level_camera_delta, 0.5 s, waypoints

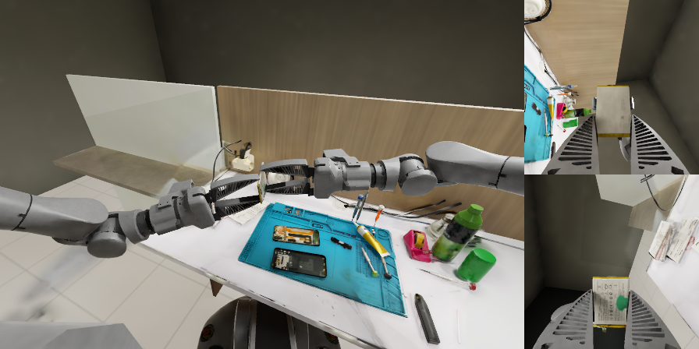R 16 290 458, -99 12 12, 14 98 15, 59. L -15 299 424, 95 -17 27, -14 -98 -15, 59. Base. Camera 569, 0 52 86, 100 -1 0

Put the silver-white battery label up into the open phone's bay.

R499500500500500500491 L500500500499500500518 B500500500
